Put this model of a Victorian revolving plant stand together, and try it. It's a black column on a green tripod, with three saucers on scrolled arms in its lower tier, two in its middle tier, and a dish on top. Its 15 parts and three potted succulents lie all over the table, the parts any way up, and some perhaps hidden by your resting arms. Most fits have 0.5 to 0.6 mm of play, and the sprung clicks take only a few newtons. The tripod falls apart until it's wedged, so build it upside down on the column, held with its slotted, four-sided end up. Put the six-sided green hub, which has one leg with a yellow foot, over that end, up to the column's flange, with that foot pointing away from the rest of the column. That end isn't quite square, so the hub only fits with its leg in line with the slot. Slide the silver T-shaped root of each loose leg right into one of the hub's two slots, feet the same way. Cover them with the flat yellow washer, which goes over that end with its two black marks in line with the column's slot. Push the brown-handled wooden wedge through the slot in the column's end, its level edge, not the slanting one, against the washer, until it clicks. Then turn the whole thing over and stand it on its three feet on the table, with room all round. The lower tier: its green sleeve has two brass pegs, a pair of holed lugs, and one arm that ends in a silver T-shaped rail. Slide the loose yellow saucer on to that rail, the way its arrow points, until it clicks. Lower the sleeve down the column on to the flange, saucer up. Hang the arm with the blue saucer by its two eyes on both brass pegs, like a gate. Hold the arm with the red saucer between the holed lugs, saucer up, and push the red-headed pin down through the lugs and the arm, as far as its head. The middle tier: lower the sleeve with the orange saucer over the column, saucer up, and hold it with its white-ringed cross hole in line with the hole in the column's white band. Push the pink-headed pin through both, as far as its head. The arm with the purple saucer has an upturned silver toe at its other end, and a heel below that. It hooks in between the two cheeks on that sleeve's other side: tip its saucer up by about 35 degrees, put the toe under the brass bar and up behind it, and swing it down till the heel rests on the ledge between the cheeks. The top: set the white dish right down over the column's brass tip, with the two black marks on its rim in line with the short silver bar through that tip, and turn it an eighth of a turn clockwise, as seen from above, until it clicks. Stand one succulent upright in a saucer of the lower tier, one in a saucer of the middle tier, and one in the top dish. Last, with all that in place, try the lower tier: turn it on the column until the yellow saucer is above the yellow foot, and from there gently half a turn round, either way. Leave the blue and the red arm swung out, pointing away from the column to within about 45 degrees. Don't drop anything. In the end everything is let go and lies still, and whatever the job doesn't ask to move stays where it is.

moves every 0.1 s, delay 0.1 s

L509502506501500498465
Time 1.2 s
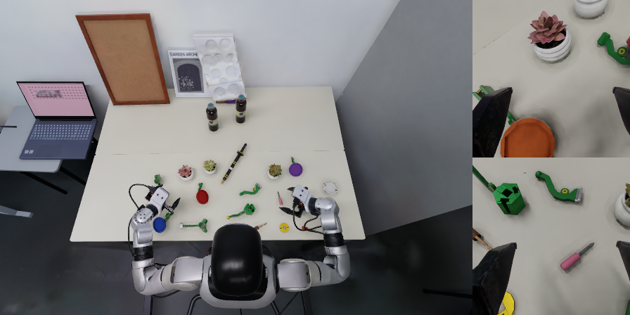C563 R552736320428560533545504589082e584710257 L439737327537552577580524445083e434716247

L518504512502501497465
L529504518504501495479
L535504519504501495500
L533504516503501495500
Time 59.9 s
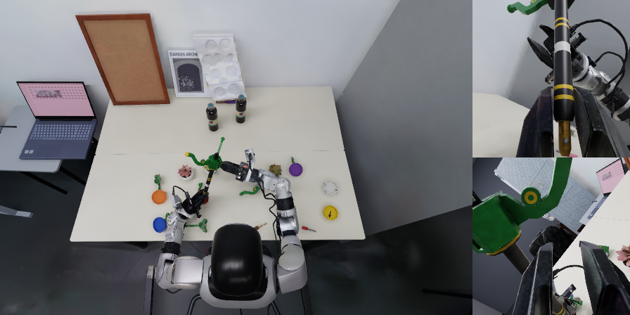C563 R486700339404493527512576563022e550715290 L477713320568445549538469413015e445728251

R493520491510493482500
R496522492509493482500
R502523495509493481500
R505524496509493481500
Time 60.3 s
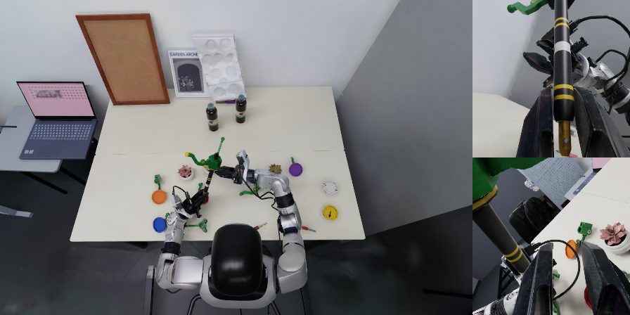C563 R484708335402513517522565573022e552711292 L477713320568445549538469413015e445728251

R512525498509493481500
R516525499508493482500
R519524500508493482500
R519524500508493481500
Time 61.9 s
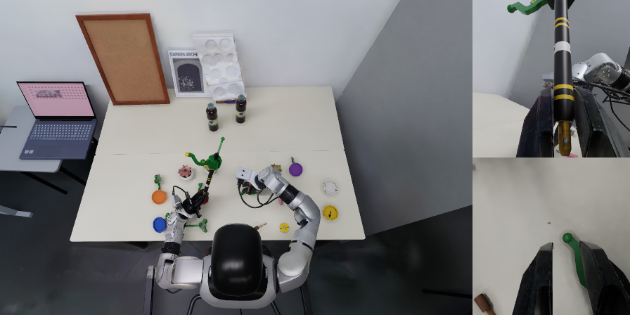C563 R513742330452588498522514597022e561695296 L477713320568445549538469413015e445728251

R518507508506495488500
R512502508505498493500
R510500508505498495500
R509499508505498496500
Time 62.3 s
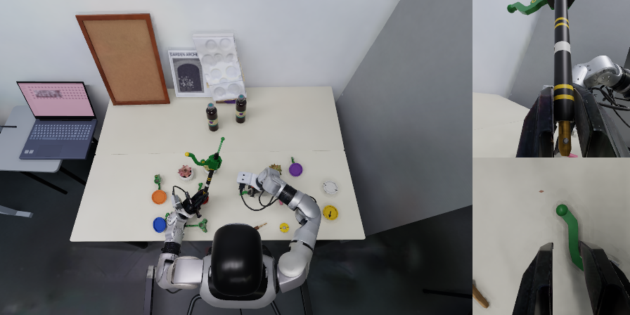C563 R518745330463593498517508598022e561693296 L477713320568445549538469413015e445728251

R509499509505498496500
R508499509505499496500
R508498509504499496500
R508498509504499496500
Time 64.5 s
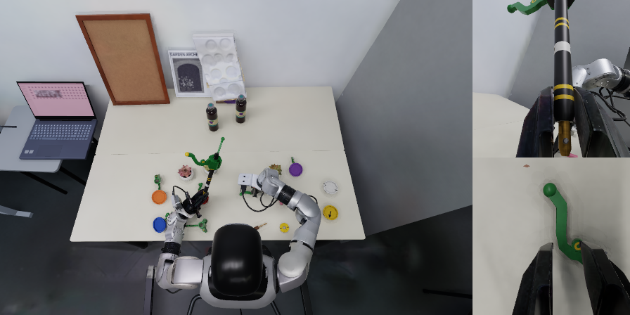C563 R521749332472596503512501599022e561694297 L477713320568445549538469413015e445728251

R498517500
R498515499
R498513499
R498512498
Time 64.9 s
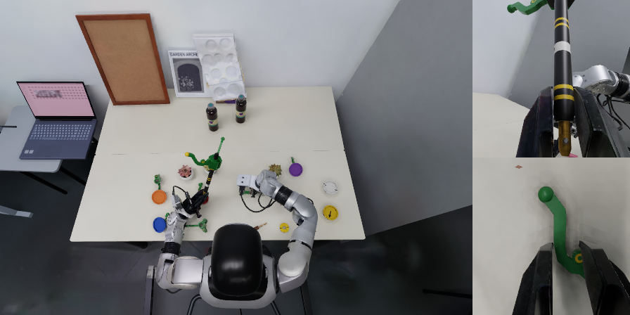C563 R520753333472596503513501599022e559696297 L477713320568445549538469413015e445728251

R498512498
R499512497
R500509497
R500506497
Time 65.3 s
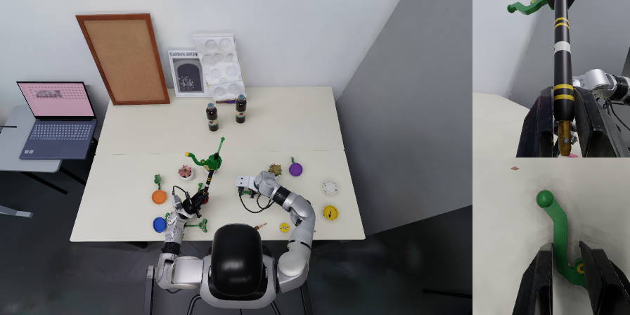C563 R519756333472596503514501599022e558698297 L477713320568445549538469413015e445728251

R500504497498500499478
R500504497498500499478
R501504497498500499490
R501503497499500499491
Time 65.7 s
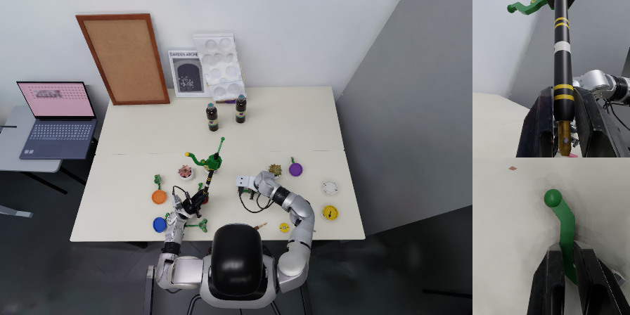C563 R519756333472596503514501599010e557698297 L477713320568445549538469413015e445728251

R500503497499499499491
R501503497
R501503497
R501500497
R501497497
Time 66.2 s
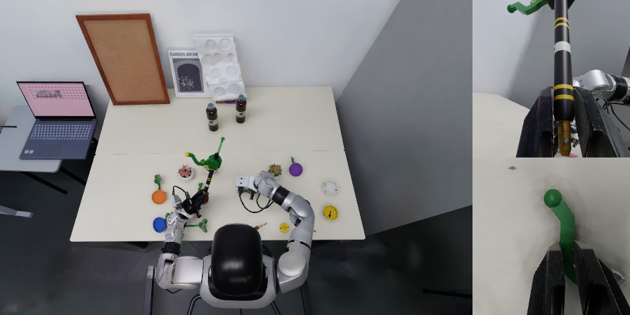C563 R519756333473596503513501599010e557698297 L477713320568445549538469413015e445728251

R502488497
R503479498
R503469500
R500465499
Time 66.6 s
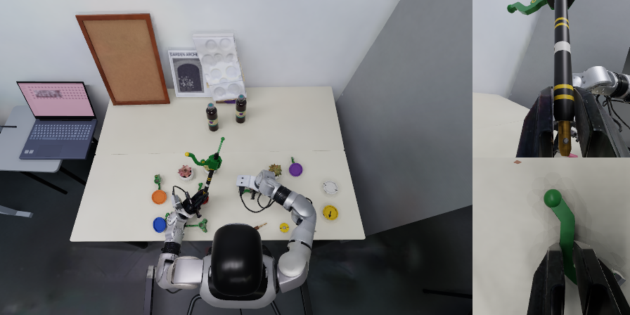C563 R521751333475597502513501599010e558695297 L477713320568445549538469413015e445728251

R500475500
R498487499
R498495500
R498495501
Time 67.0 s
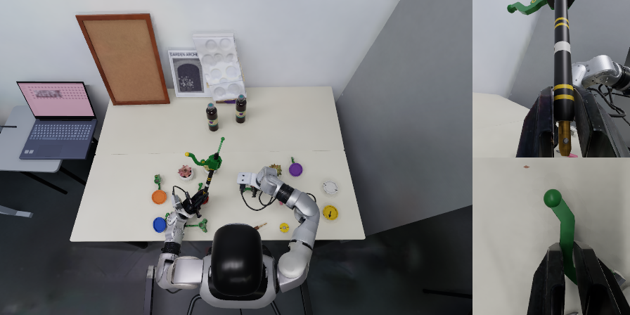C563 R521746332475597502513502599010e560691298 L477713320568445549538469413015e445728251

R498495501
R498495501
R498496501
R499497501
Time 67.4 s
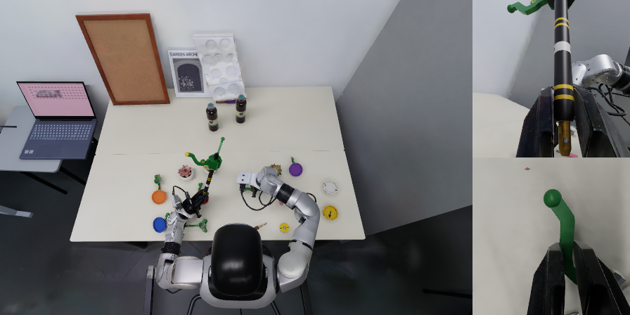C563 R521745332474596502513502599010e560691298 L477713320568445549538469413015e445728251

hold
hold
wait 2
R505498498499501504491 L504495502498503498490
R510496495499502509491 L508491504497507496490
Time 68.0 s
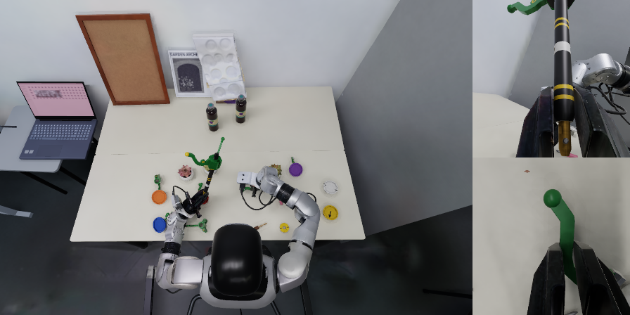C563 R521745332473596502514502599010e562691296 L478713320568445549538469413015e445728252

R512492489498502515491 L516488506495512493490
R510487484498501519491 L522489506494516492490
R506477481499500522491 L526492502492518492490
R499468479500499524491 L527496498491520492490
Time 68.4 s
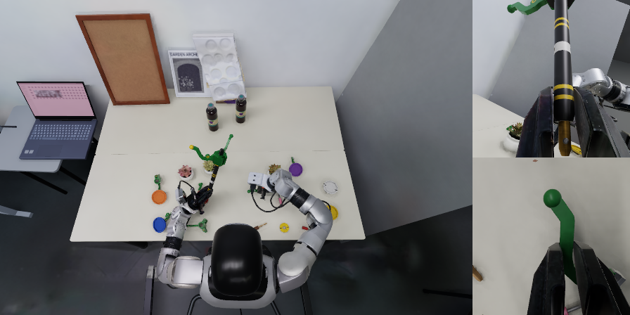C563 R528741328455589502519507598010e572692290 L484708322571441540520462409015e445727256

R490463478500497525491 L528496496491520492490
R489462480499498524491 L529492495492520492490
R487462482500498524491 L527497496489519494490
R486461482500497524491 L525502497486519497490
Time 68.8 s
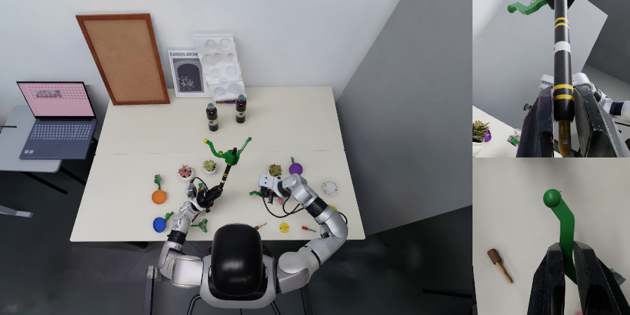C563 R527731322435576502516511598010e580691282 L493706321573439530498454411015e446727261

R486462484499497524491 L523507498484518500490
R485461486500496525491 L520511498482517502490
R487463488500497525491 L523508496483517504490
R489464490501497524491 L527502495485517504490
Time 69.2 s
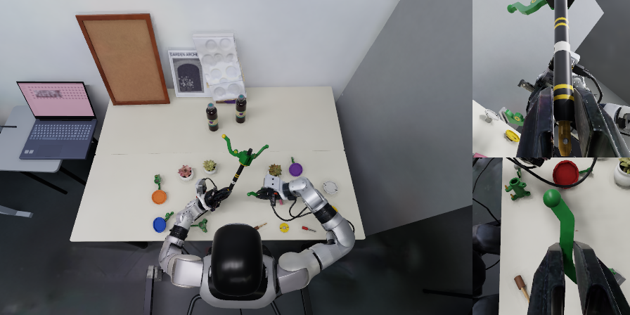C563 R523719317417556500510514598010e584691276 L501708320580445524482439423015e446726265

R491465492502497524491 L519499496491512502490
R494465494502497524491 L509499496495506500490
R497466494502497524491 L502498498
R499466495502497524491 L501498500
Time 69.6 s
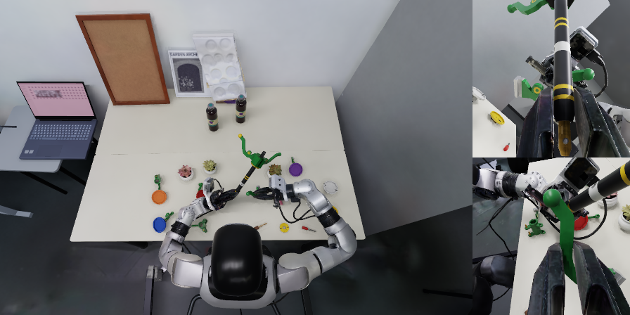C563 R519707314405531498502513599010e585693273 L506709319585450520475431432015e446725268

R502467495503498524491 L500498499
R505467494503498524491
R507466493503498524491
R508465493503498525491e499517492
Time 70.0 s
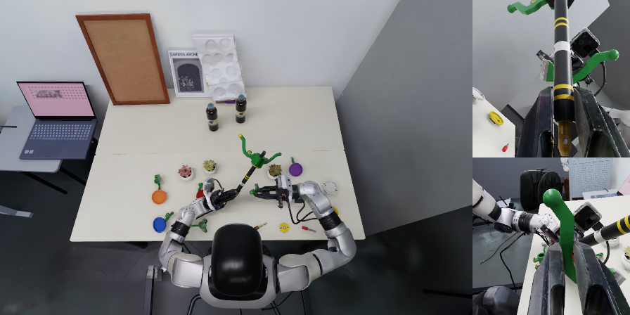C563 R520695312400502495496509600010e585698270 L506709318584450520475431433015e446725268

R507465496504499524491e497518496
R506465498504500524491
R507464502504501523491
R509466504503501523491
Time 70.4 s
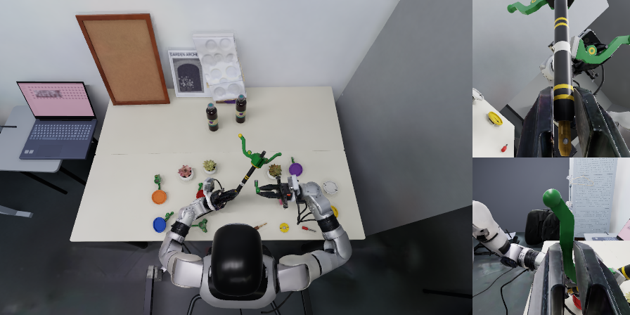C563 R521685311403478493493501600010e584702270 L506708318584450520475431433015e446725268

R512466509502503523491
R514465511501505523491
R516468518499508522491
R516474522498509520491
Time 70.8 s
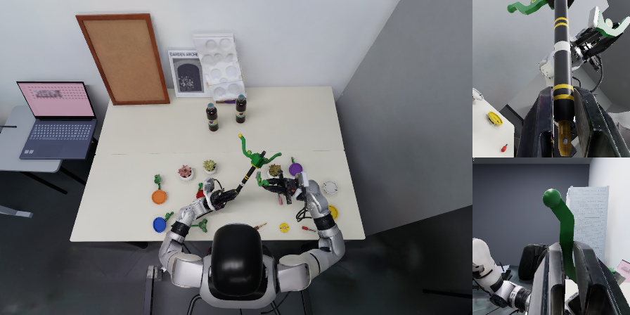C563 R524671314413450495498495600010e581707272 L506708318584450520474430433015e446725268

R513483519498508514491
R511492519498506510491
R510498518499504508491
R509501518499504507491
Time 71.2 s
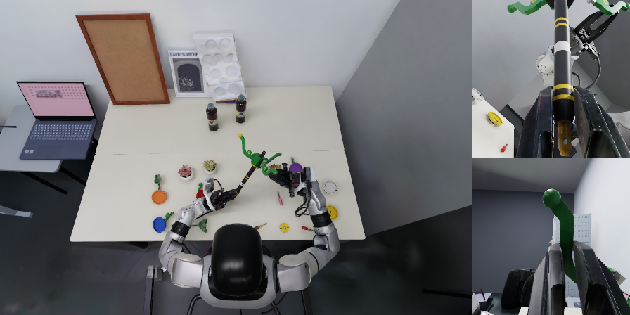C563 R528666320421439501506495600010e579709275 L506708318584450520474430433015e446725268

R507504515498503505491
R505504512498503504491
R503504510499502503491
R503503509499501503491
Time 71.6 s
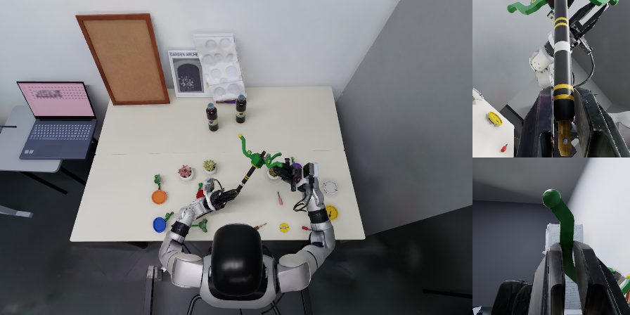C563 R531666325425434505510496599010e576710277 L506708318584450520474430433015e446725268

R503504509499501503491
R502504509498501503491
R501504507
R500504504
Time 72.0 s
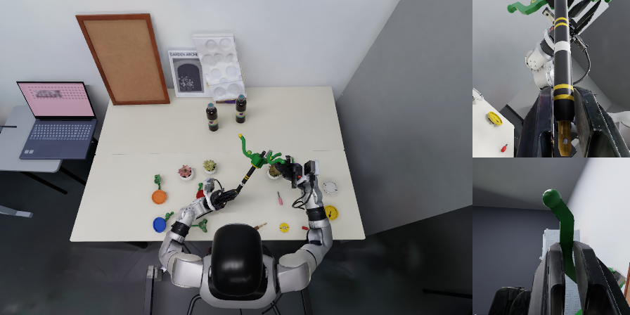C563 R532666328428431506511497599010e575710278 L506708318584450520474430433015e446725268

R499504501
R498503500
R498503500
R498503500
R498503500
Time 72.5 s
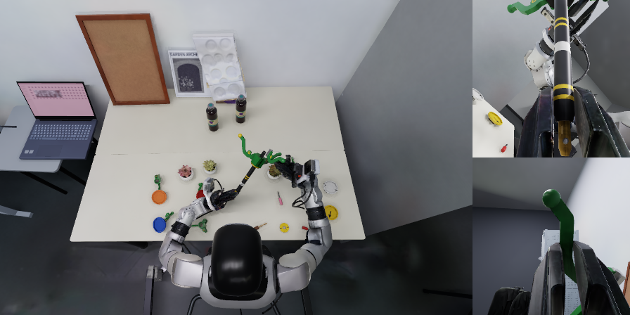C563 R532666328428431507512497599010e574710279 L506708318584450520474431433015e446725268

R499502500
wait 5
R499502501499500501491
R498503503
R497503504497499502491
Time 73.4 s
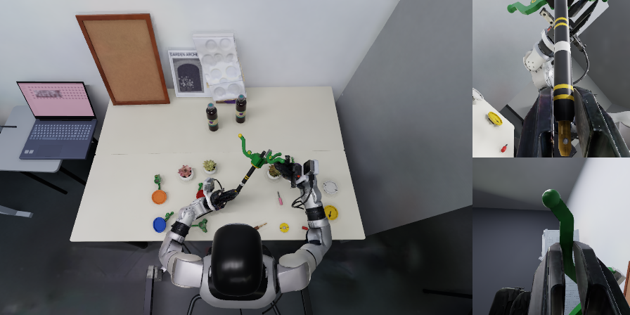C563 R532667328429430507511498599010e574711279 L506708318584450520474431433015e446725268

R497504505497499501491
R499502504
R499501503
hold
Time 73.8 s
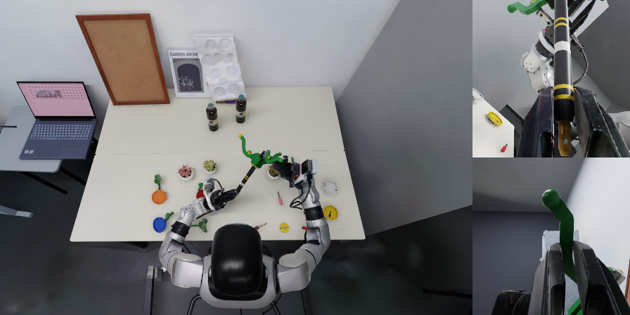C563 R531668329429430508511501599010e573711279 L506708318584450520474431433015e446725268

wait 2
R498500499499500500491
R497502498498501500491
R496503496
R497503496
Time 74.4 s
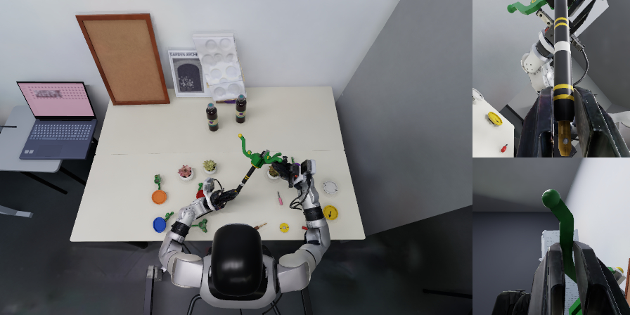C563 R530669329429430509511503599010e573712279 L506708318584450520474431433015e446725268

R498502497
R498502498
R498501498
R499500498
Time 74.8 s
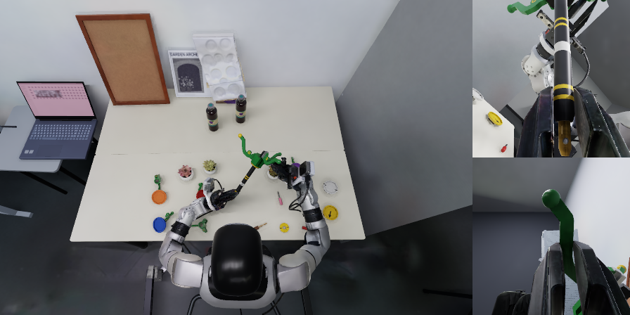C563 R529669328430430510511503599010e574713278 L506708318584450520474431433015e446725268

R498499499498502499491
R496499500497504497491
R498500500499501499491
R501502500502498501491
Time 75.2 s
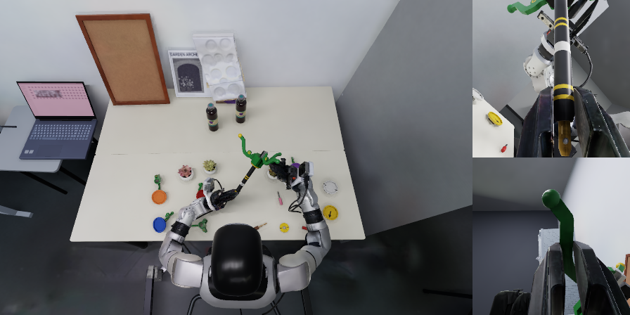C563 R529669328429431513513505599010e574713277 L506708318584450520474431433015e446725268

R504504500503495504491
R505505500504495505491
R504503499502498502491
R501501499499501499491
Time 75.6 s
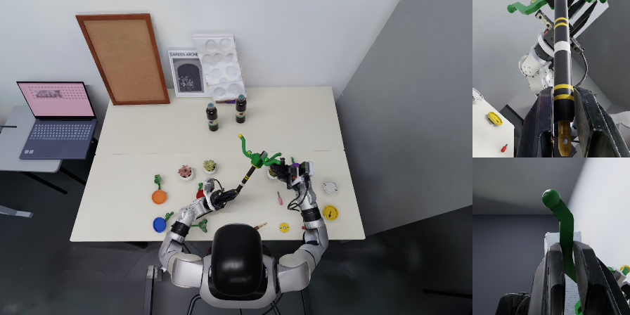C563 R529670328431428507508501600010e573713278 L506708318584450520475430433015e446725268

R498499498497505496491
R496497497496506495491
R497497497498503497491
R498498497501499500491
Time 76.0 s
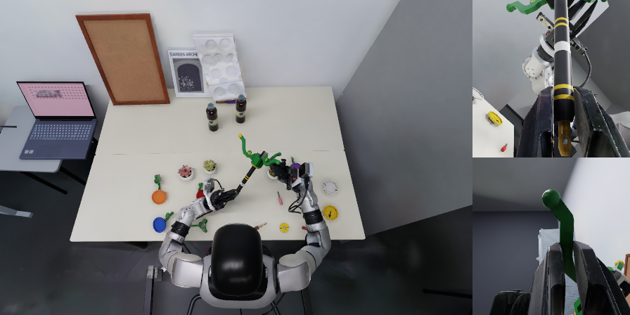C563 R529670328428431513514505599010e574713277 L506709318584450520474430433015e446725268

R500500499503496504491
R502502500505494505491
R501503501503496503491
R501503501501499500491
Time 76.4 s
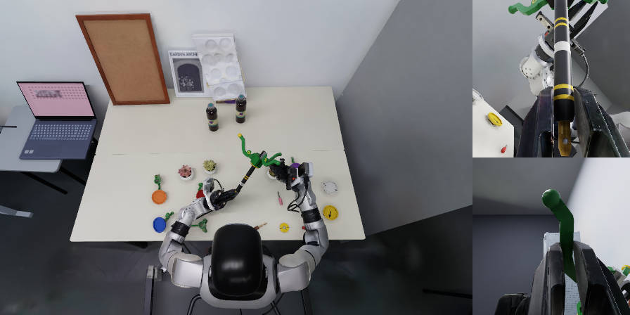C563 R529670328431428508509502600010e573714278 L506708318584449520474431432015e446725268

R499502500499502498491
R498502498498503497491
R498502497498502498491
R497502496
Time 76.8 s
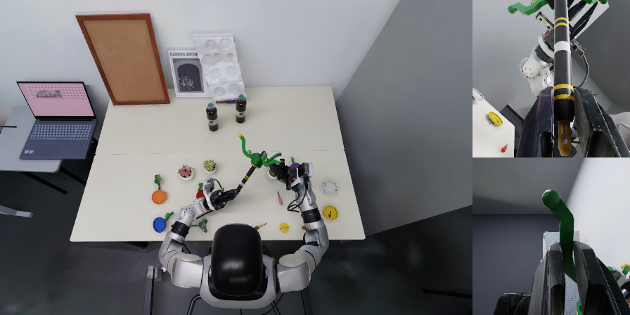C563 R529670328430429509511503599010e573714277 L506708318584450520475430433015e446725268

R497504496
R496506494
R496506495
R496506495
